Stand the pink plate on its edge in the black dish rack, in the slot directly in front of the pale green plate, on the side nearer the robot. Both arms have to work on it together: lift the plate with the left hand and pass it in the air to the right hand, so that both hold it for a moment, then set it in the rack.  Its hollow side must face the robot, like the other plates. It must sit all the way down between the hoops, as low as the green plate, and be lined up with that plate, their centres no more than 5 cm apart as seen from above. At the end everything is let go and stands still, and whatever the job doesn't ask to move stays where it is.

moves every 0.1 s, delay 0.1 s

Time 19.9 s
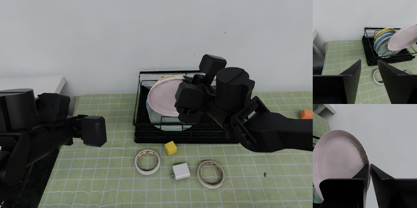C549 R514592359457518589533412533003 L452598330526556579597486478033

hold
hold
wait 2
R495504502497500501497
R490508504494500501497
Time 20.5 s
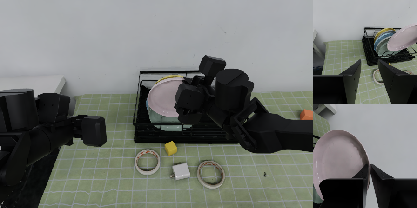C549 R513593359457518589533412534003 L452598330526556579597486478033

R493510503496500501497
R498511501
R500510500
R500509500
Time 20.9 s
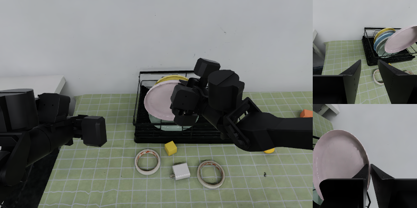C549 R511596360457521588534414538003 L452598330526556579597486478033

R500511499
R500511498
R500517499
R500522500
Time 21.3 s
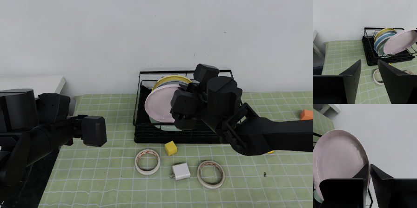C549 R511601360457521588534414537003 L452598330526556579597486478033

R500528500
R500530500
R500529500
R500527500
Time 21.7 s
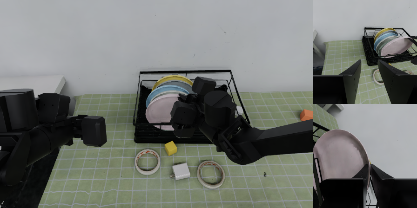C549 R511612360457521588534414538003 L452598330526556579597486478033

R501522501
R500518500
R500512500
R500510500
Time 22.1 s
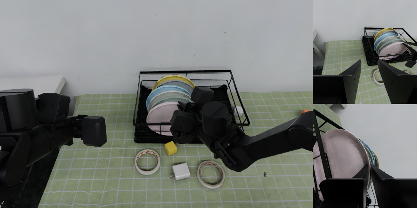C549 R511620360457521588534414538003 L452598330526556579597486478033

R500505500
R501502501
hold
hold
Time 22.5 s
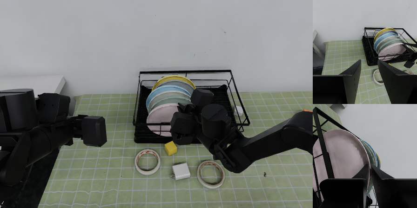C549 R511621360457521588534414537003 L452598330526556579597486478033

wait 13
R500500499499500499530
R501500499499500499530
R501500496499499499525
R501498495
R506495489497500499500
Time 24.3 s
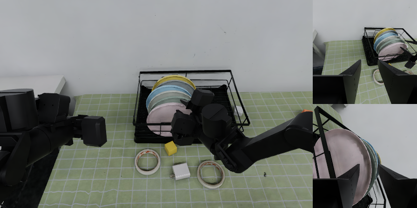C549 R512621359457522588533414538035 L452598330526556579597486478033

R509492484494500498500
R517486479491500496500
R523481478489500494500
R527479478489500494500
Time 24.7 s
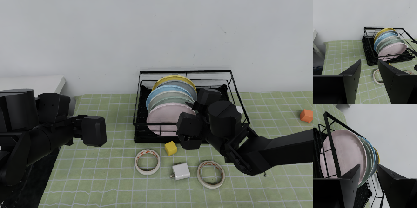C549 R517616352459532585529416546033 L452598330526556579597486478033

R527477479489500495500
R522482484492500496500
R517486488494500498500
R509493494497500499500
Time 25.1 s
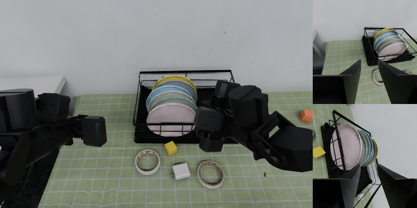C549 R527609345462546580524421557033 L452598330526556579597486478033

R502497498
hold
hold
hold
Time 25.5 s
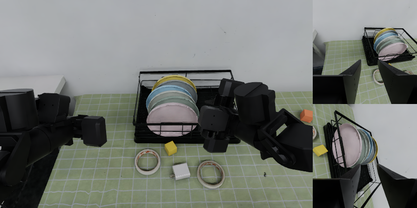C549 R528608344462548579524422558033 L452598330526556579597486478033

hold
hold
hold
hold
